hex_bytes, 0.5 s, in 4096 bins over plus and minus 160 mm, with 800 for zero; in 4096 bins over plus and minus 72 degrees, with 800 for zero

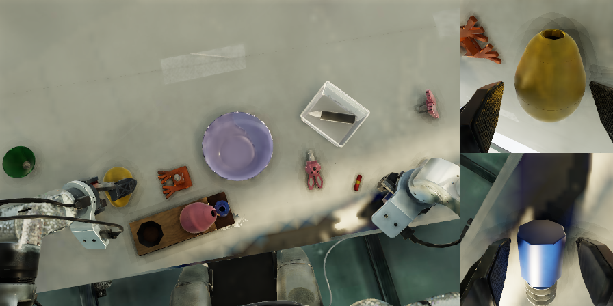R 310 804 92, -2 100 -3, -73 1 68, 55. L -212 785 111, 36 84 40, -92 40 -2, 68. Camera 822, 0 98 22, 100 0 0

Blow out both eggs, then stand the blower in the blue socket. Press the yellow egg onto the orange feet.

80D80E7F67F380C80663B7F68048988007FF8002B8
